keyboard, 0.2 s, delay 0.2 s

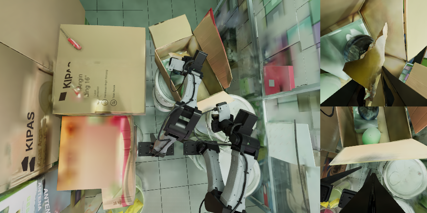R 336 698 37, -12 88 46, 96 -2 29, 0. L 208 774 357, -4 77 63, 10 -63 77, 30. Camera 1840, 9 99 12, 100 -9 0

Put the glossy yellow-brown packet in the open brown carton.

R> s1 L> d1 f5 w2 x4
